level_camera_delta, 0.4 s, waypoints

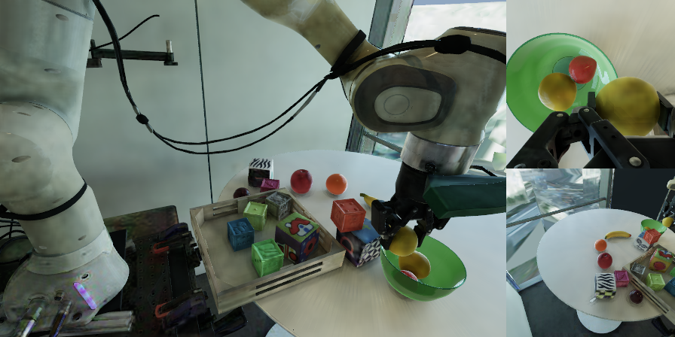R 282 336 341, 4 100 2, -99 4 -10, 56. Camera 480, 1 48 88, 100 -2 0

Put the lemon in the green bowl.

R578554491497490504460
